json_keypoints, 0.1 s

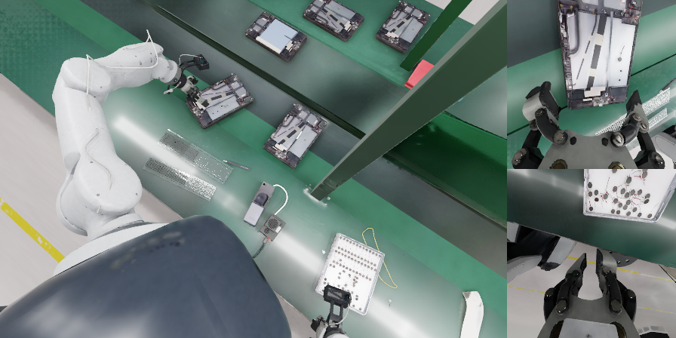R 271 -272 122, 13 11 -98, 64 -77 0, 17. L 324 625 59, 41 -24 -88, 3 -96 28, 121. Camera 199 14 1029, 14 24 -96, 85 -52 0
{"right": {"points": [255.1, -285.9, 240.0, 259.3, -258.0, 121.9, 282.9, -286.3, 121.8]}, "left": {"points": [274.0, 654.4, 163.9, 325.5, 557.9, 78.0, 321.7, 692.8, 39.1]}}

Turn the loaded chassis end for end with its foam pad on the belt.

{"right": {"points": [255.1, -285.8, 239.9, 259.3, -257.8, 121.9, 283.2, -286.4, 121.8]}, "left": {"points": [265.1, 659.9, 154.9, 316.9, 562.5, 70.2, 312.3, 697.0, 29.4]}}
